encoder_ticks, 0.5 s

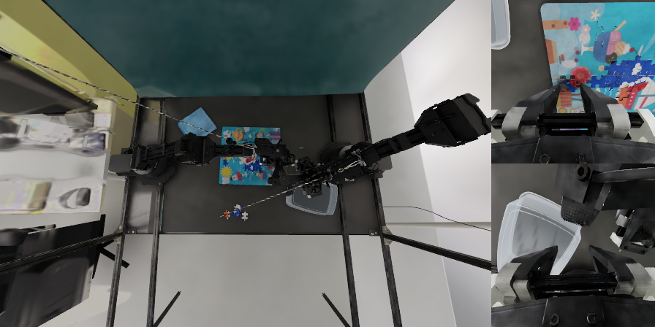R joints 22 -14 44 -1 61 6, -83 -237 104, 2 -1 -100, 96 28 1, 51. L joints 0 60 -55 1 85 92, 4 -134 24, 1 -1 -100, 4 100 -1, 33. Camera -156 -10 807, 20 2 -98, 0 -100 -2
2298,1888,2553,2038,2745,2114,51,2043,2727,1420,2062,3017,3100,33

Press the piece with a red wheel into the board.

2298,1888,2553,2038,2745,2114,52,2042,2728,1426,2062,3011,3099,26
